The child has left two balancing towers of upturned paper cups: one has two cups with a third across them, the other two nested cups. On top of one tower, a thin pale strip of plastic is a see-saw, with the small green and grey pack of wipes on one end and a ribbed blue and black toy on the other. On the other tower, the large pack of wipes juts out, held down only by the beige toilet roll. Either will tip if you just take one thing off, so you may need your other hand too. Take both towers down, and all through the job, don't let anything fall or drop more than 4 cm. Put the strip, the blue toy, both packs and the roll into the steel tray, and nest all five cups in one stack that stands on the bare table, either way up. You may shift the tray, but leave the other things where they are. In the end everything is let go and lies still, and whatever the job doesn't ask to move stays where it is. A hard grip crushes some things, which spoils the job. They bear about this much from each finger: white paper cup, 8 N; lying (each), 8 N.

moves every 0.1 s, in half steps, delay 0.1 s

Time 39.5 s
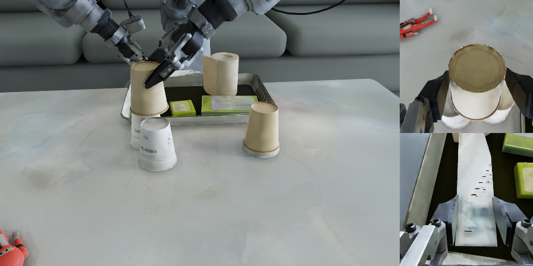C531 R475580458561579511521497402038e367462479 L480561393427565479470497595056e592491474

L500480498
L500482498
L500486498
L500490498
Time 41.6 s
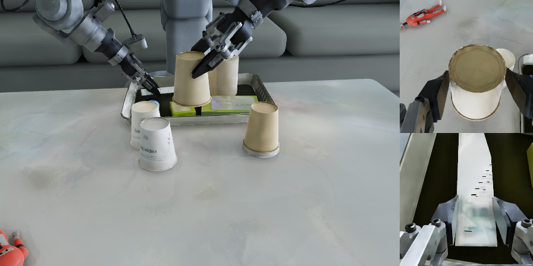C531 R475592459561578511521497402038e372468476 L501557394426564479470497595056e605483480

R498508498500500500514 L558506503
R498504498500500500510 L556506503e517494525
R498502498500500502507 L558508501e515496523
R498502498 L558506501
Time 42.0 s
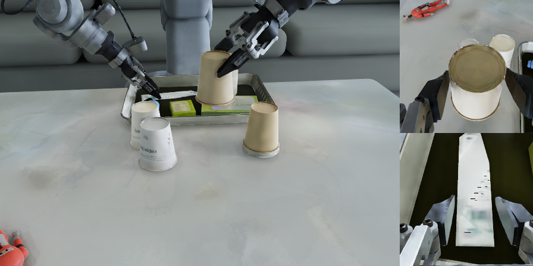C531 R475593459561578511521497402047e372469476 L512557394426564479470497595056e609480484

R492482496 L560508501
R486462495 L558506501
R484442493 L552506501
R492430494e469464530 L546506502
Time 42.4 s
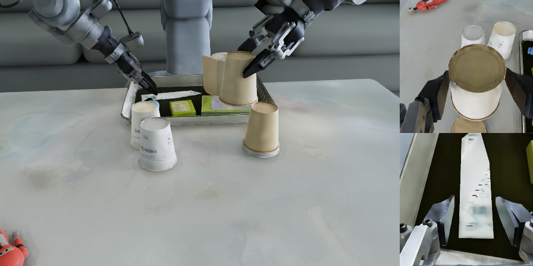C531 R473589459560579511522498402048e370466477 L523557394426564479470497595056e612478487

R498430494e471468529 L538506502
R502440496 L530506502
R500452498 L524504501
R500460496 L518504501
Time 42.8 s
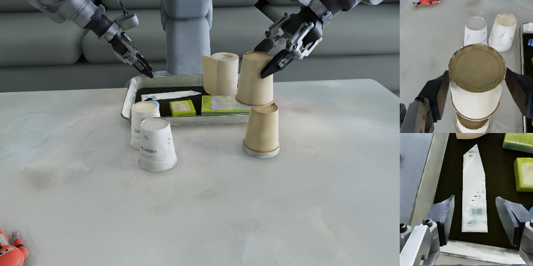C531 R471577458560579511522497402048e365460482 L530557395426564479470497595056e614476489

R500468496 L516504501
R500474496 L514504501
R502478496 L512504501
R500480496 L510504501
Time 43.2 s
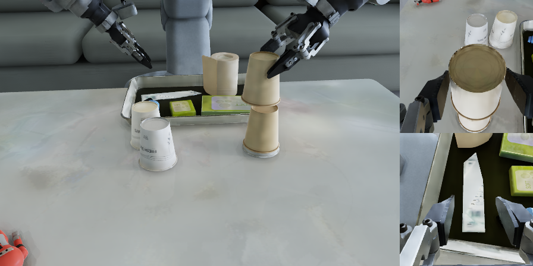C531 R471572458561579511522497402048e363456483 L533557394426564479470497595056e615475489

R500482496 L508504502
R500482496 L508504502
R500482496 L508504502
R500488498 L506504502
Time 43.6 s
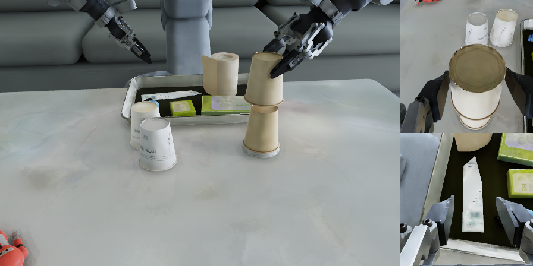C531 R471568458561579511522497402048e363455484 L534557394426564479470497595056e615475489

R500494496 L504504502
L502502502
L502502502
hold
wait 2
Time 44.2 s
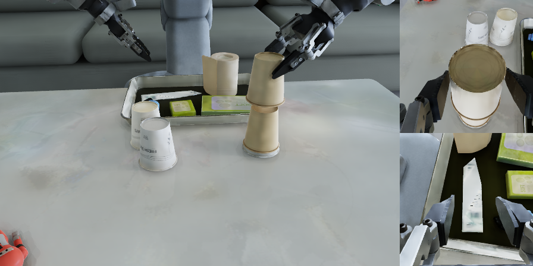C531 R471567458561579511522497402048e362454485 L534558395426564479470497595056e615475489

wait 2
R497500484500508498500 L502520500
R492500468500516496500 L502538500
R488504459500518496500 L500558504
R486504459500518496500 L500566504
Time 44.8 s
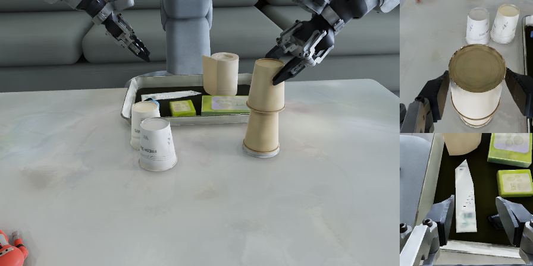C531 R471567454563577507515497401048e362454485 L535562394426564479470497595056e614477489

R488504459498518496500 L500568504
R488504461498518496500 L502564502
R488504461500518496525 L502552502
R488504459500520498525 L502542500
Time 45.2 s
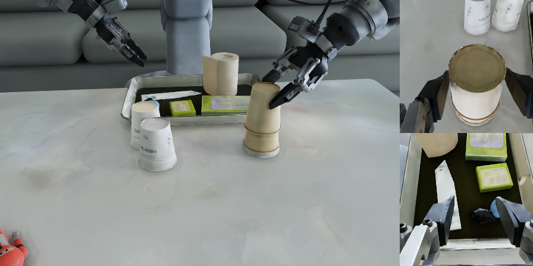C531 R469567445566575498502496400051e361454486 L535574395426564479470497595056e610481487

R488504459498520498519 L502528500
R488504461498518496506 L500518500
R488506461500518496500 L500510500500500498519
R488506459500518498500 L498504500500500498519
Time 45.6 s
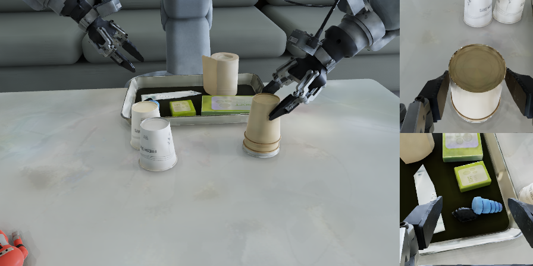C531 R468567437567574489488495401072e361454487 L535578395426564479470497595058e608483486

R490504458500518496500 L510488505500502500514
R492504460498518496500 L520476509500504500500
R490506460498518496500e503514510 L516452505500506500500
R494506462500516496500e502516508 L498430500498508500500
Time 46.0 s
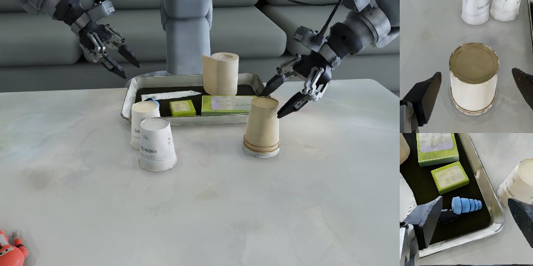C531 R466567429567572481477495403072e361455487 L538577396426565480471496596074e609482487

R495504474500512498500 L490442495496506500500e510490505
R495504480500510498500 L463464488498506500500e492508494
R495506478500510498500 L439480487
R495506472500512498500 L421476484500508502500
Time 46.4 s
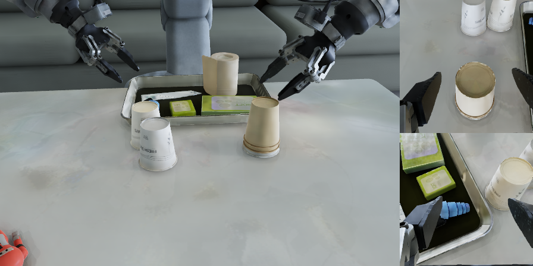C531 R465567423566570475468496405072e362457488 L537568395426565482474497596074e612479488

R497504482500508498500 L451480488498506500500
R497504484500508500500 L451492486498504500500
R495506478498510498500 L441502485500504498500
R497504474498510498500 L421500482500508500500
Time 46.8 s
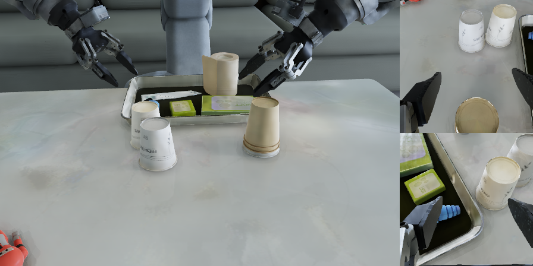C531 R464567418565569469461496408072e362458488 L524565393425565485478496597074e607482483

R497506484500508498500 L451498486
R499504482500508498500 L457506486
R497508478500510498500 L447516485500504498500
R497508476500510498500 L427514486498506500500
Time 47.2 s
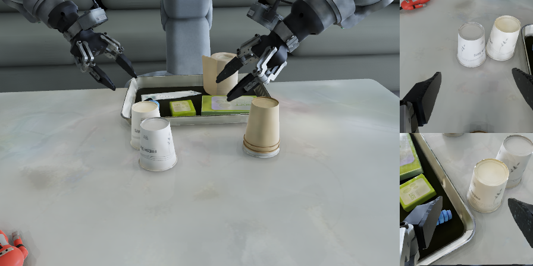C531 R464568414564568465455496411072e363459488 L513566390425565488481496598074e601485477

R497506484500508498500 L451508486
R501506486500506500500 L471518489500504498500
R503508488500506500500 L475524489
R503508488500506498500 L474522493e467518488
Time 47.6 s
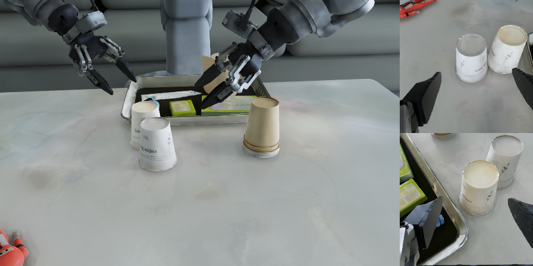C531 R464569411563568462451497413072e364461487 L503569388424564490484497599074e594488472

R500508492500506498500 L480518495500502500500e472516493
R500506492 L482514495
R500504494 L486514497
R500504494498504500500 L488512497
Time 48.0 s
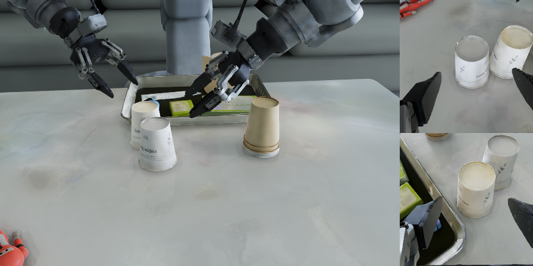C531 R465570409563567460448497414072e364462487 L499572387424564491485497599074e589490471

R500504494 L490512497500502500500
R504504498 L488512497
R504502496500502498500 L490510497
R502502496 L492504496
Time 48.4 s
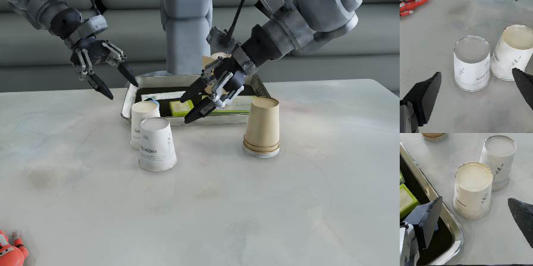C531 R465570408562567458447497415072e365463487 L497574386424564491486496599074e587491469

R498504498 L496502496
L500500496
L500498498
hold
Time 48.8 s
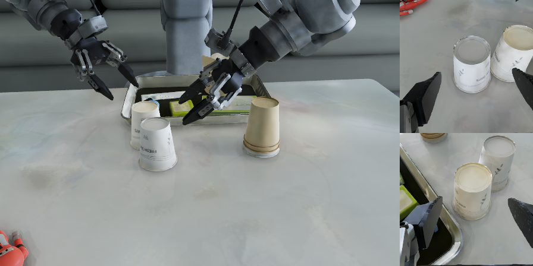C531 R465570408562566458446497416072e365464486 L496575386424564491486496599074e585492469

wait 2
R515516489 L482514495
R529532481 L466530492500502498500
R539538476 L454538494
R533542476 L458538492
R527536479 L468534494
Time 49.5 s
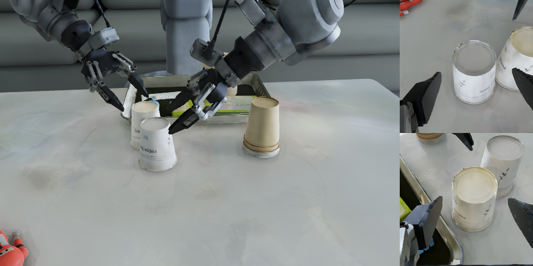C531 R471576404562566458446497416072e369469483 L489580385424565492487497599074e579493466

R521530483 L472530495
R511522487 L484520497
R508514494 L490514499
R500508498500500502495 L496506498498500500495
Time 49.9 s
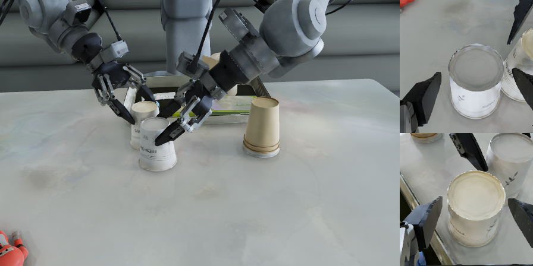C531 R476580401562566458446497416072e374474480 L484585384424565492487497599074e573494464

R498504500500500502495 L498502500498500500495
R498502500502500502494 L500502502500500500494
R500502500502500500494 L500502502500500500494
R502500502500500500494 L500502502500500500494
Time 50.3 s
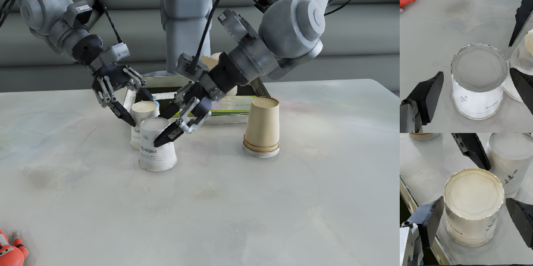C531 R475581401561567458446497416067e374475479 L484585383424565491487498599069e572494464

R500500502500500500494 L500502502502500500494
R500500502500500500494 L500502502502500500494
R502500502500498500494 L500502500500500500494
R500500502500500500494 L498500500500500500494
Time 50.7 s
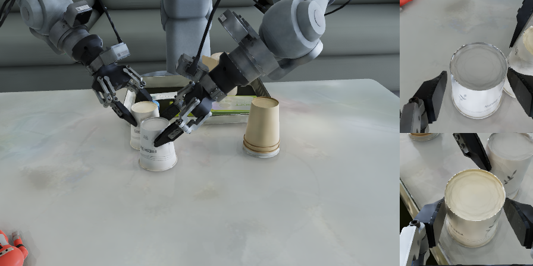C531 R476581401561567458446497416060e374475479 L484585384424565492487497599061e572494464

L498500500500500500494
L498500500500500500495
hold
hold
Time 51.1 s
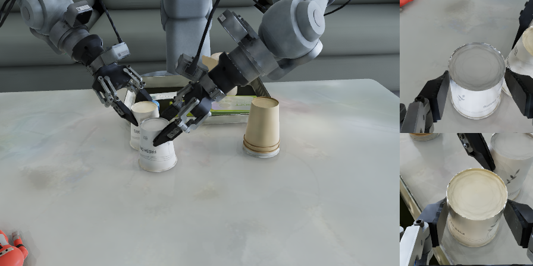C531 R476581401561567458446497416057e374474479 L484585384424565492487497599056e572494464

hold
R500490500 L500490500
R500482500 L500482500
R502466500 L500464500
R502450496 L500450500
R504432494 L498432498
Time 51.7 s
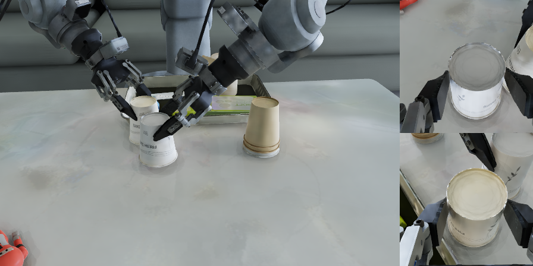C531 R475577402561567458446497416057e372472480 L484581384425565492486497599056e575494464

R504424496 L496422498
R506448496e485486517 L496446498
R506478498e497500512 L496474496
L500496500
